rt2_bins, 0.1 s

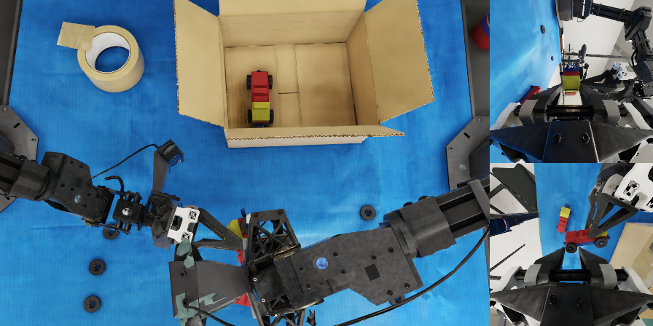R -182 -28 179, -2 8 -100, 99 13 -1, 27. L -140 13 143, -23 -97 -8, 2 -9 100, 31. Camera -162 14 789, 21 -2 -98, 2 -100 2

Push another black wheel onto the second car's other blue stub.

0 128 126 132 128 128 128 181 128 128 129 127 128 128 176
